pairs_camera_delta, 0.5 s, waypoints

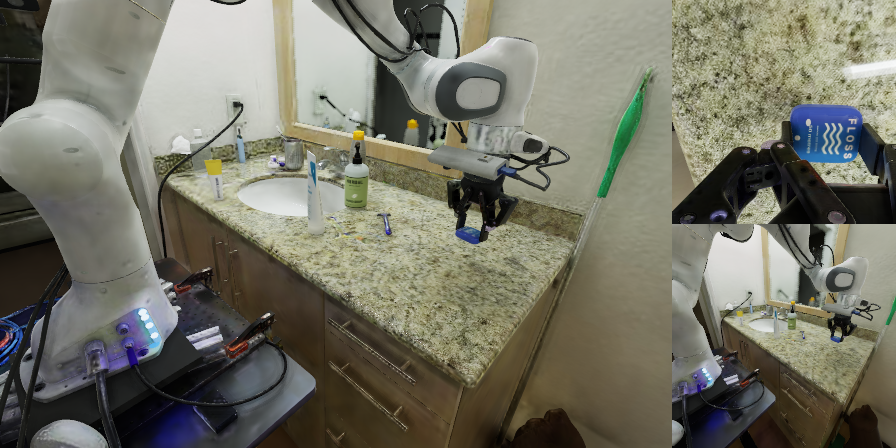R 281 15 681, -1 90 44, -56 -37 74, 52. Camera 382, 1 -90 -44

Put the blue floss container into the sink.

position x=-38 y=-57 z=+2 rotation rx=-0.1 ry=+0.0 rz=+0.0 grip=-40
